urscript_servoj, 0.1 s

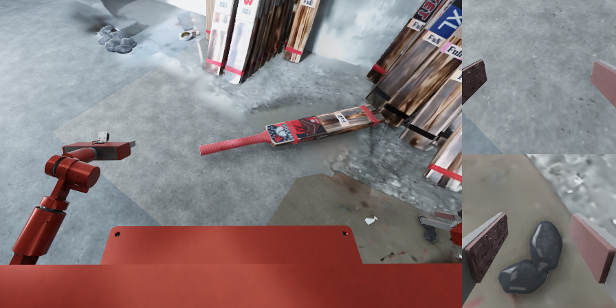R joints 90 -43 -63 -48 80 70 -82, 376 -685 53, 55 26 -80, 40 -92 -2, 54. L joints -94 -85 106 -106 10 62 -20, 619 409 161, 75 2 -66, 1 -100 -1, 94. Torso joints 15. Base. Camera 114 -2 787, 59 0 -81, 0 -100 0
servoj([1.5718, -0.7546, -1.0984, -0.8330, 1.3893, 1.2182, -1.4241]) # right
rq_move(107) # right
servoj([-1.6484, -1.4875, 1.8571, -1.8414, 0.1767, 1.0856, -0.3424]) # left
rq_move(0) # left
set_torso([0.015])
set_base([0.000, 0.000, 0.0000])

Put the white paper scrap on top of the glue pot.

servoj([1.5348, -0.7533, -1.1299, -1.0226, 1.2934, 1.2185, -1.0359]) # right
rq_move(106) # right
set_base([0.000, 0.000, 0.0004])
